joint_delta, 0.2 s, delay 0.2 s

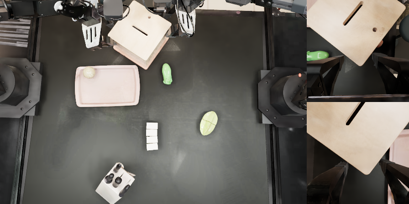R joints 34 -2 36 -23 34 43, -171 -123 101, -6 46 -89, 99 12 0, 53. L joints -35 13 16 29 44 -58, -205 51 105, 5 -47 -88, -99 -11 0, 53. Camera 130 13 766, -14 0 -99, -3 100 1

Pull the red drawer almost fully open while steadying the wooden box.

R565565416412602760500 L574441587386400785500
